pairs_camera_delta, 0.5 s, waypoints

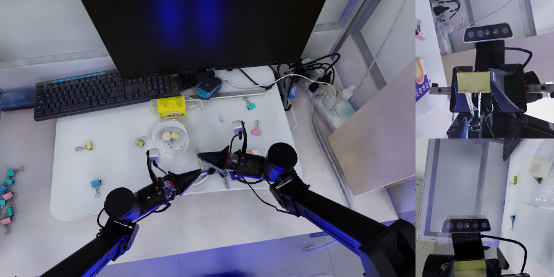R -12 46 652, -98 -18 13, 8 25 97, 24. L -24 84 643, 88 -45 15, 3 -27 -96, 12. Camera 814, 0 -40 -92

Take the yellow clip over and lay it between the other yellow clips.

R: position x=+0 y=+0 z=-1 rotation rx=+0.1 ry=-0.2 rz=+0.1 grip=+12 | L: position x=+2 y=+0 z=-1 rotation rx=+1.0 ry=+0.4 rz=+0.4 grip=-7
